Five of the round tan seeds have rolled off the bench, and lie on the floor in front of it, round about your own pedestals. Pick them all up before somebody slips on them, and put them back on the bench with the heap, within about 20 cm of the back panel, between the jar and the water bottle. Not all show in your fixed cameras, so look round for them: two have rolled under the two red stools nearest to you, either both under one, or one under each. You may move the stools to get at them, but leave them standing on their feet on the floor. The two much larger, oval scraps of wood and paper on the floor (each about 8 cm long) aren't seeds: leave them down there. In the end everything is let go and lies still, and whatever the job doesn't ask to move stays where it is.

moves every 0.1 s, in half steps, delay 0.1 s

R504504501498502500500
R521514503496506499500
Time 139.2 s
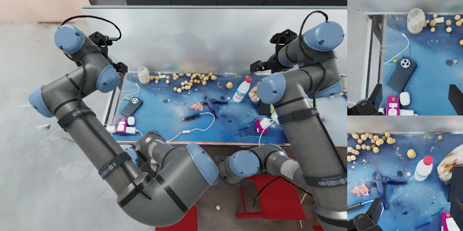C561 R601633379504588547600499495088 L429634382500588547600501498087

R543530509490514497500
R570546509486522498500
R594564508480532499500
R617578501476538499500
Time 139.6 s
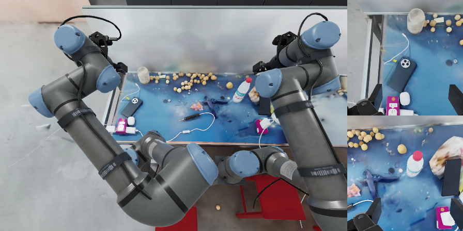C561 R612640380510592539599497483088 L429634382500588547600501498087

R638596491472544500500
R658608472468548502500
R671620448466552504500
R680630423463556509500
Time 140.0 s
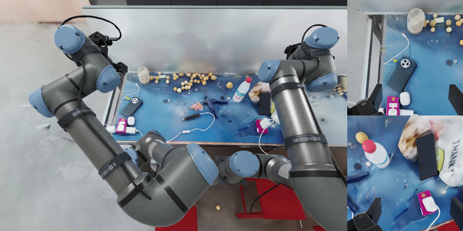C561 R639659376517597516590491457088 L429634382500588547600501498087

R680638395463558511500
R675646365462562517500
R661650337464562519500
R644652313465562525500
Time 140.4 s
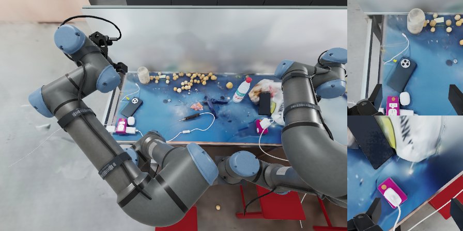C561 R670684354509599488569485429088 L429634382500588547600501498087

R619650294469562526500
R591646281471560528500
R559640277475558529500
R531634280478556531500
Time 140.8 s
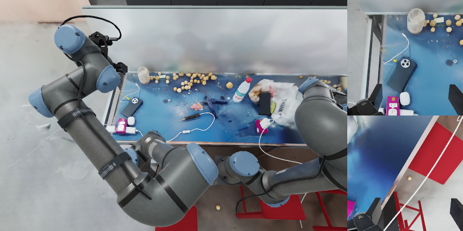C561 R688711315484594470541479411088 L429634382500588547600501498087

R504624292482554531500
R484608310485548528500
R469596333489542526500
R460580360493536523500
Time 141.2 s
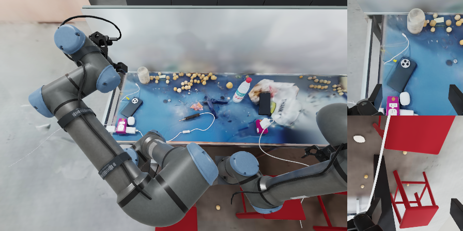C561 R686733277456585471514475404088 L429634382500588547600501498087

R460566390494530519500
R466548420496522515500
R478530452497514508500
R489512479500506504500
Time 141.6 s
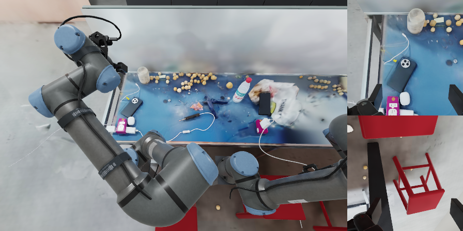C561 R681741263446580475504473404088 L429634382500588547600501498087

R499504494
hold
hold
hold
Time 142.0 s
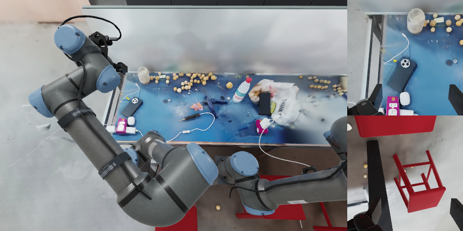C561 R681741263445580476503473404088 L429634382500588547600501498087

hold
R505510491500504498500
R518536467501514496500
R535576427503530494500
R544616384505544491500
R539650346507554489500
